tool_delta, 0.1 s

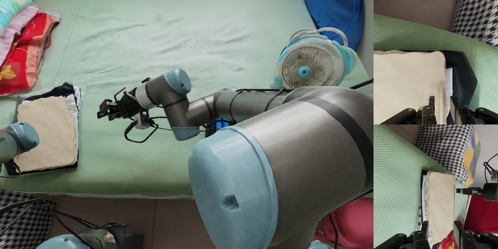R -283 618 343, -85 53 -5, -50 -83 -26, 41. L -650 721 260, -16 97 17, -97 -12 -19, 26. Camera 814, -1 89 45, 100 1 0

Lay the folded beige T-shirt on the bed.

R500500500500500500501 L500500504500500500499
